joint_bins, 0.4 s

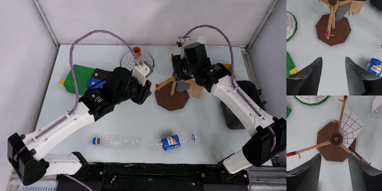R joints 30 88 84 -37 8 7, 372 -113 256, 73 26 -64, 33 -94 -1, 49. L joints -45 71 66 -21 0 0, 271 31 280, 63 -64 -43, -72 -70 0, 36. Camera -180 27 983, 51 2 -86, 2 -100 -1

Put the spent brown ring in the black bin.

125 143 119 156 125 126 141 128 128 128 128 128 128 97
